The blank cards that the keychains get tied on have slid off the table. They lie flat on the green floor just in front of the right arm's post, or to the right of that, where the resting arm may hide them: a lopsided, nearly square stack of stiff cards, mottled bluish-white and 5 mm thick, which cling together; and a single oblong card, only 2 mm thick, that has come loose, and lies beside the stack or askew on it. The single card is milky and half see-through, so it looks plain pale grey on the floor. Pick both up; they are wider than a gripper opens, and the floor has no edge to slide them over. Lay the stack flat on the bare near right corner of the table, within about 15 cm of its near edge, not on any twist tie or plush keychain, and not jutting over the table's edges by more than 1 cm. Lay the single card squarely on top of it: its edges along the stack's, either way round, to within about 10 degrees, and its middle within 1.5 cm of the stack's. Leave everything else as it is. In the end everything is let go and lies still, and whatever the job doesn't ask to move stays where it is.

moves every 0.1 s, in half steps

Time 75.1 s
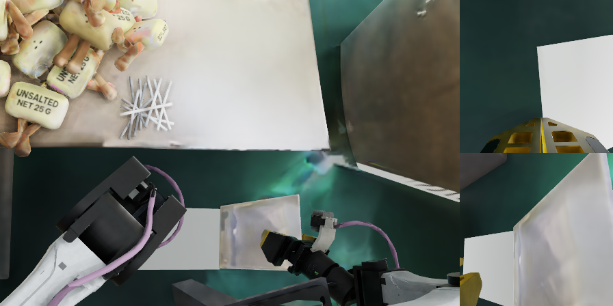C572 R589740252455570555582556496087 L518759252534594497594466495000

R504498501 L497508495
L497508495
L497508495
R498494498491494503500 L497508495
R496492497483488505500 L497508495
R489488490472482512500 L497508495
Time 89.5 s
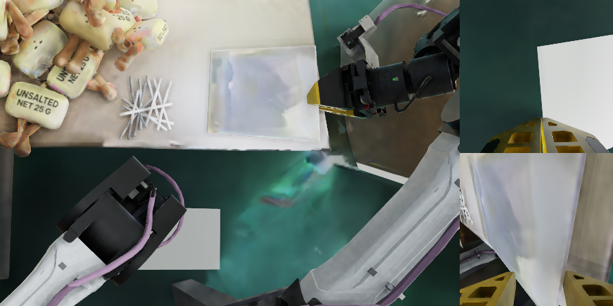C572 R578670303430571492571570504035 L518759252534594497594466495000

R510424514504496474500 L497508495
R514468514503498482500 L497508495
R511496496496500489500 L497508495
R509498493495500491500 L497508495
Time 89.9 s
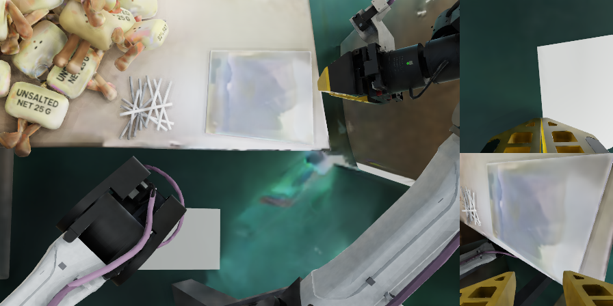C572 R578661305436577495577564507035 L518759252534594497594466495000

R507498493495500491500 L497508495
R507496497497498493500 L497508495
R506492501 L497508495
R505490505 L497508495
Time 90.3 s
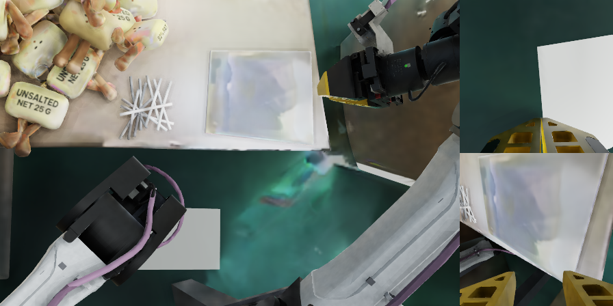C572 R579662304438578492578562506035 L518759252534594497594466495000

R503490505 L497508495
R503488507 L497508495
R503488507 L497508495
R501490506 L497508495
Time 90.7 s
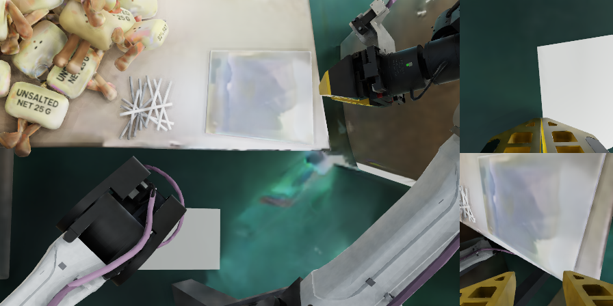C572 R579661304439579492579561506035 L518759252534594497594466495000

R501494504 L497508495
R500496502 L497508495
L497508495
L497508495
